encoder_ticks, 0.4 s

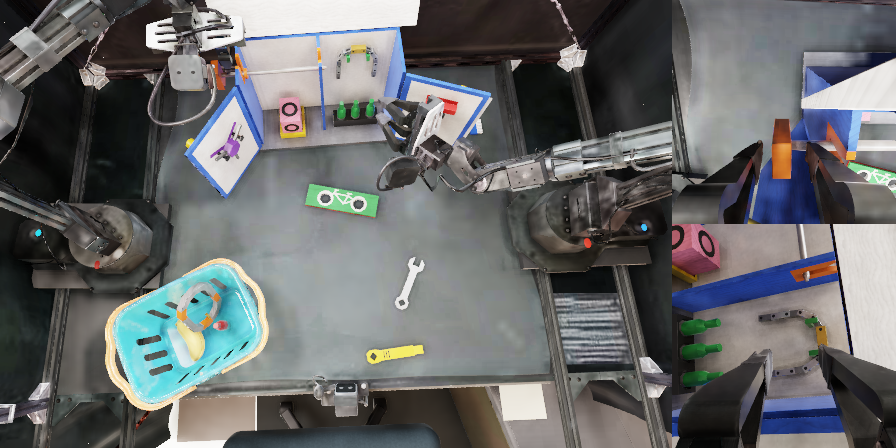R joints -7 -7 51 57 -47 -114, 186 -84 207, 70 69 -19, 31 -5 95, 29. L joints 49 1 0 0 88 134, 275 216 222, 0 0 -100, 4 -100 0, 32. Camera -182 14 814, 25 -1 -97, -5 -100 -1
1970,1964,2631,2697,1509,747,29,2606,2060,2048,2048,3054,3571,32

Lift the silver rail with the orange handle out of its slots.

1978,1839,2709,2582,1715,884,36,2605,2060,2048,2048,3054,3570,33
